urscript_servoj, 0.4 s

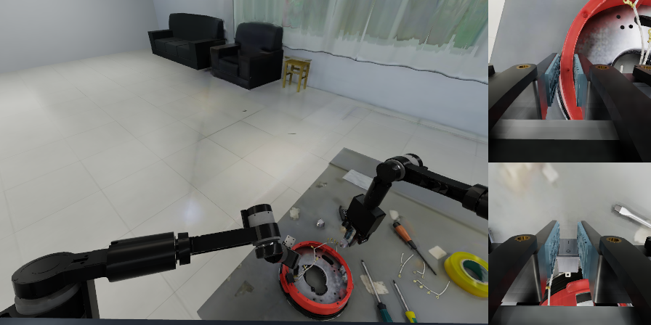R joints -18 46 -66 82 74 90, 536 -400 61, 0 -2 -100, -92 -39 1, 18. L joints 28 110 -50 139 -57 132, 471 -159 76, 42 -31 -85, -55 -84 3, 15. Torso joints 162. Base. Camera 103 -1 793, 77 0 -64, 1 -100 1
servoj([-0.3128, 0.7943, -1.1570, 1.4307, 1.2902, 1.5783]) # right
rq_move(201) # right
servoj([0.4944, 1.9255, -0.8754, 2.4203, -0.9898, 2.3005]) # left
rq_move(210) # left
set_torso([0.162])
set_base([0.000, 0.000, 0.0000])

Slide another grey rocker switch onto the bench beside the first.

servoj([-0.2957, 1.1254, -0.6626, 1.4605, 1.2761, 1.3895]) # right
rq_move(211) # right
rq_move(231) # left
set_base([0.000, 0.000, 0.0005])
